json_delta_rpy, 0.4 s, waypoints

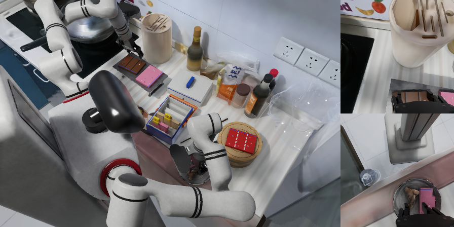R 262 -156 67, 0 0 -100, 9 100 0, 34. L 302 444 132, 24 13 -96, 49 -87 0, 62. Camera 9 -397 978, 27 46 -84, 86 -50 0

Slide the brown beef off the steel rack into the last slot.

{"right": {"position": {"x": 0.6, "y": -1.6, "z": 21.6}, "rotation": {"roll": -0.3, "pitch": -0.2, "yaw": 0.2}}, "left": {"position": {"x": 18.5, "y": 7.0, "z": -33.4}, "rotation": {"roll": 0.0, "pitch": -0.3, "yaw": -0.1}, "grip": 1.00}}
